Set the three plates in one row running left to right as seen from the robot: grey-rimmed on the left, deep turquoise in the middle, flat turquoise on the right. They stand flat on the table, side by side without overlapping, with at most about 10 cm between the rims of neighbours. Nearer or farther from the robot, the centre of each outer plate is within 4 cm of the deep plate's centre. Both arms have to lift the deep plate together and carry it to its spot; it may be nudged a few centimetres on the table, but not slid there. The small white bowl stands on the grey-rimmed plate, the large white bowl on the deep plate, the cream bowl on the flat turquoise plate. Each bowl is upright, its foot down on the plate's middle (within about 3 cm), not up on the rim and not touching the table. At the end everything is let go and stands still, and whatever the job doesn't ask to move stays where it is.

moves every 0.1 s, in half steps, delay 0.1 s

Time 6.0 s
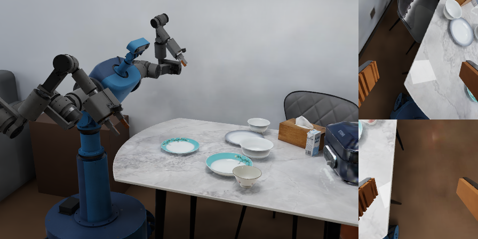C521 R451635578561576478465501406069 L511626816560575473505463407069 E500535

B519499500
B519499500
B519499500
B519499500
B519499500
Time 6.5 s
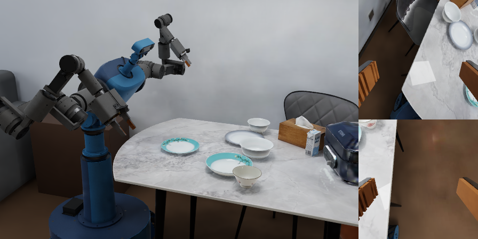C521 R457635576561576478465501406069 L517626814560575473505463407069 E500535

B519499500
B519499501
B519499500
B520499500
B520499500
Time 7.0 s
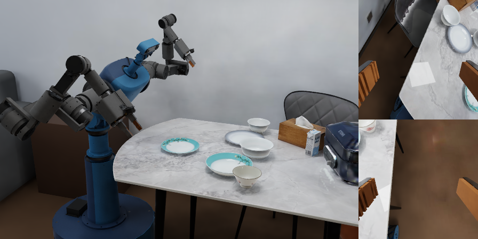C521 R463635573561576478465501406069 L523626812560575473505463407069 E500535

B520500500
B519500501
B519499501
B519499500
B519499500
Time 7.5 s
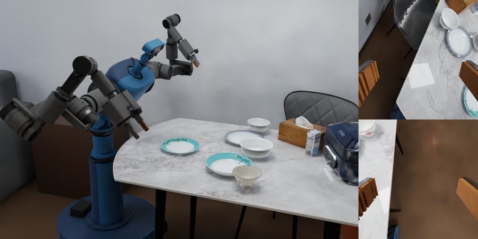C521 R468635571561576478465501406069 L528626810560575473505463407069 E500535

B519499500
B519499500
B519499500
B519499501
B514500500
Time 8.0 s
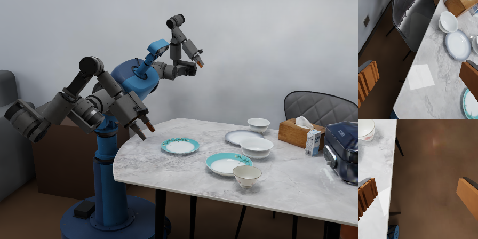C521 R475635569561576478465501406069 L535626807560575473505463407069 E500535

B509500500
hold
hold
hold
E500660
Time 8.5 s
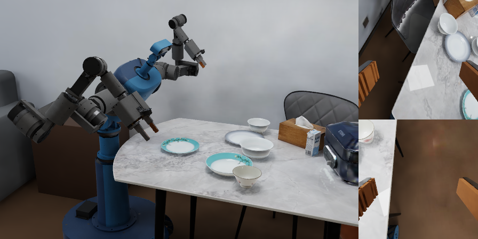C521 R477635568561576478465501406069 L536626806560575473505463407069 E500541

E500660
E500616
E500546
E500509
hold
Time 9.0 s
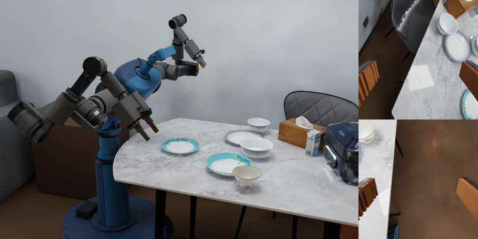C521 R477635568561576478465501406069 L536626806560575473505463407069 E500567

hold
R504502505501498502500
R514510516503492507500
R531520531505484513500
R545532552509474518500
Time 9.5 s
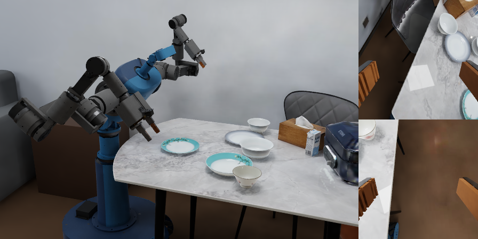C521 R480637571558579482470501405069 L537626806560575473505463407069 E500567

R556546571515468524500
R563560589519466527500
R564572608524462530500
R562584626531460531500
R558592643536462533500
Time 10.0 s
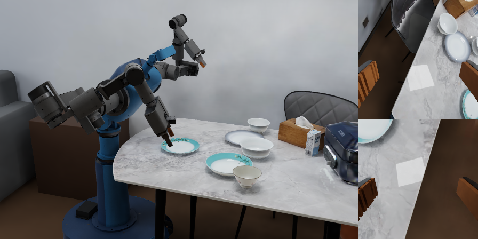C521 R496654596538591516501517402069 L537626806560575473505463407069 E500567

R548596657540466532500
R536596666544470531500
R524592666544474531500
R513582662543478529500
R504570652541484525500
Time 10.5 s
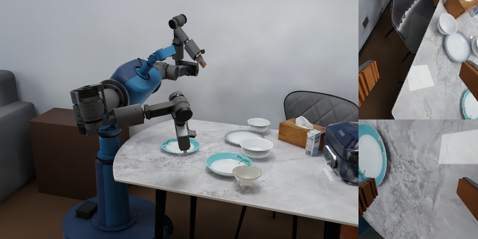C521 R506678638503582557515556419069 L537626806560575473505463407069 E500567

R498558637536490523500
R493544614530492519500
R493530584523494515500
R495516549512498510500
R499506520
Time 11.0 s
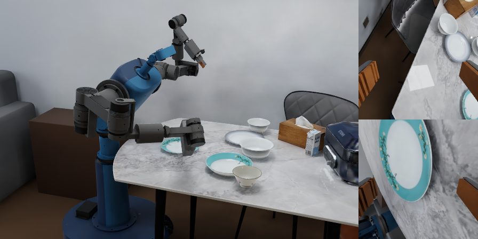C521 R504688665487565575510576436069 L536626807560575473505463407069 E500567

hold
hold
hold
hold
R498508501500500500460
R497516503500500500460
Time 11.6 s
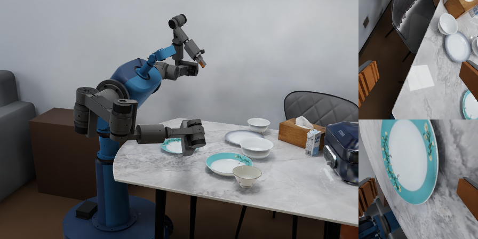C521 R505689665488565575509576436044 L536626807560575473505463407069 E500567

R498516505500500500479
R500514504500500500494
R500514504
R499514503
R499510503
